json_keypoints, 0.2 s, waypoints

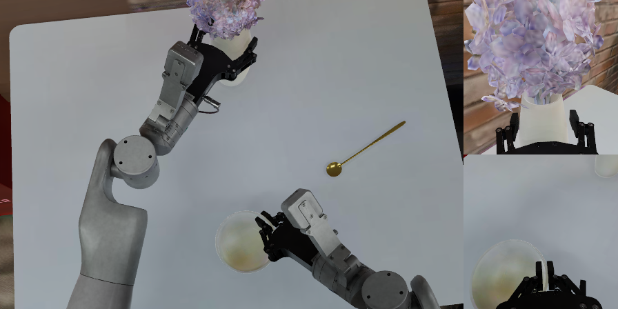R 285 -46 65, 59 55 -59, 62 -77 -10, 7. L 572 -19 170, 79 -61 -9, -61 -79 1, 70. Camera 165 22 1010, 24 -3 -97, -11 -99 0
{"right": {"points": [215.2, -112.4, 136.5, 277.2, -35.9, 66.6, 293.7, -56.4, 63.8]}, "left": {"points": [477.8, 54.3, 180.4, 544.6, -54.5, 170.1, 599.8, 16.7, 169.5]}}

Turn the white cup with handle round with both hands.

{"right": {"points": [214.3, -113.0, 134.1, 278.0, -39.3, 63.3, 290.4, -54.8, 61.2]}, "left": {"points": [459.6, 69.0, 181.4, 526.4, -39.9, 170.8, 581.8, 31.7, 170.3]}}
